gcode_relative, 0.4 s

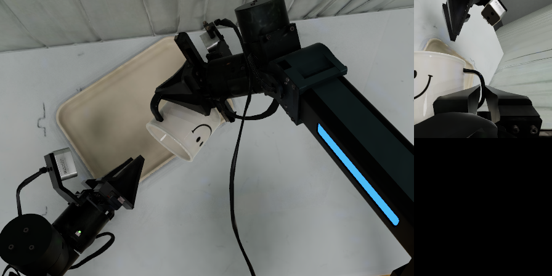R 495 50 200, 10 88 -46, 42 38 82, 7. L 400 107 156, 73 -64 -23, 17 50 -85, 37. Camera 260 9 759, 27 -3 -96, -11 -99 0

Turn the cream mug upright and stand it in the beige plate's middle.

T1 G91 G1 X3.1 Y-8.3 Z2.4 A1.9 B10.4 C-4.5 S0.0
T2 G91 G1 X-1.2 Y-2.6 Z-2.6 A2.4 B-2.7 C0.5 S37.9
